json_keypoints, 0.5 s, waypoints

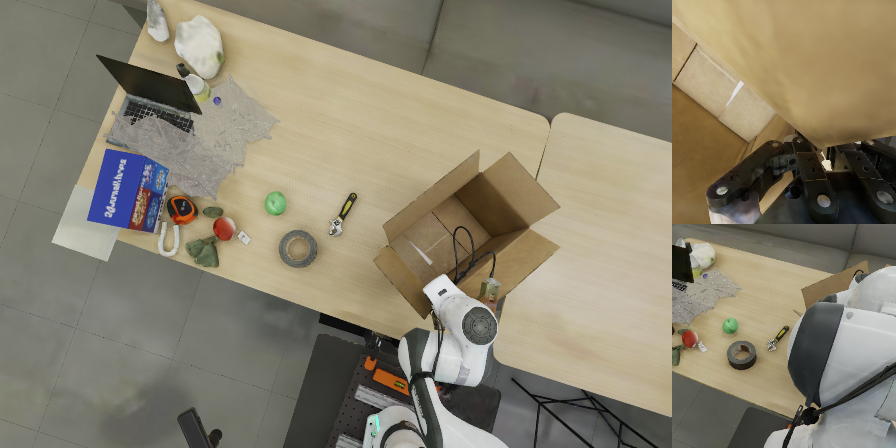R 401 59 267, 6 3 -100, -97 -21 -7, 19. Camera 383 345 1403, 10 4 -99, 37 -93 0
{"arm": {"points": [393.3, 56.1, 386.7, 419.8, 63.5, 268.3, 382.1, 55.3, 265.6]}}

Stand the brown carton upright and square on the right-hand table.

{"arm": {"points": [413.4, -24.0, 445.7, 436.3, -24.8, 327.5, 416.4, -23.9, 325.3]}}
